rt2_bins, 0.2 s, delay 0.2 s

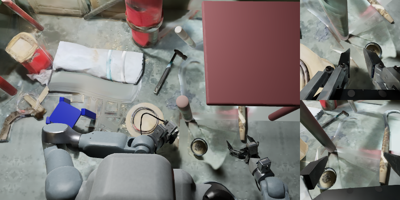R 261 -438 266, 78 26 -57, 31 -95 -2, 101. L 292 -143 277, 39 -51 -77, -68 -73 13, 25. Camera 61 -36 1499, 30 2 -95, 2 -100 -1

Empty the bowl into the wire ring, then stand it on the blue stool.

0 128 128 128 128 128 128 0 121 107 89 118 130 127 191
